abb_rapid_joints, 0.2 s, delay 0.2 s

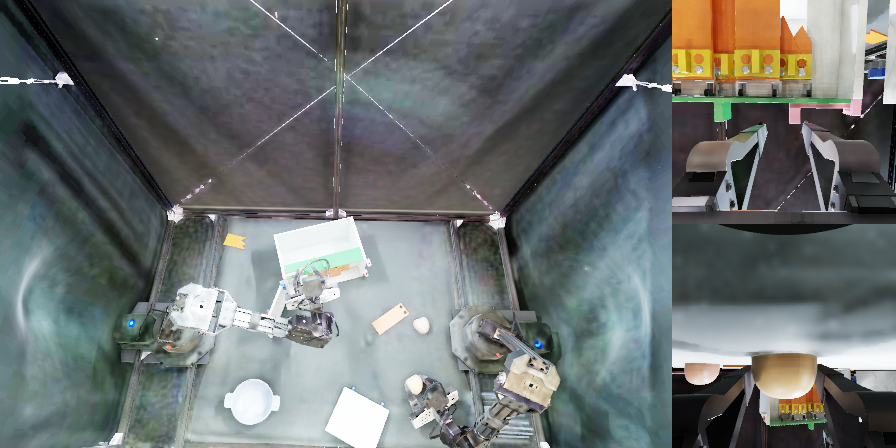R joints 66 25 38 -46 77 158, -137 -251 20, 74 44 -50, -51 86 0, 45. L joints -7 26 3 65 101 -125, 152 85 181, 93 26 -26, -28 96 -1, 32. Camera -238 6 1242, 46 0 -89, 2 -100 2
T_ROB_R: MoveAbsJ [66.5,25.2,37.7,-46.2,76.9,158.4], vmax, fine, tool0;
T_ROB_R: g_MoveTo 44.8;
T_ROB_L: MoveAbsJ [-6.5,25.8,3.0,64.9,100.7,-124.7], vmax, fine, tool0;
T_ROB_L: g_MoveTo 31.7;

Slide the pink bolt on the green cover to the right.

T_ROB_R: g_MoveTo 38.3;
T_ROB_L: MoveAbsJ [-5.5,28.6,-0.3,65.4,100.7,-122.8], vmax, fine, tool0;
T_ROB_L: g_MoveTo 31.8;
